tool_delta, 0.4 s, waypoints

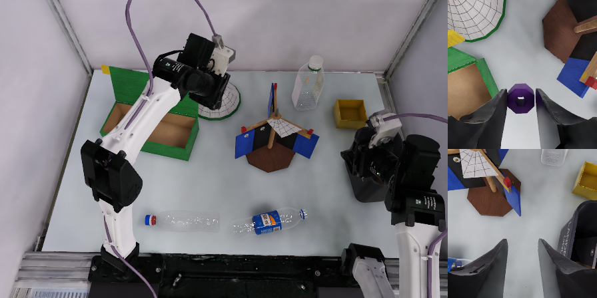R 309 713 417, -31 41 86, 94 -1 34, 36. L -32 736 597, 39 77 50, 81 -4 -58, 28. Camera 983, -1 86 51, 100 1 0

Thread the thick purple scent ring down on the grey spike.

R501500500500500500499 L567609504492517512472
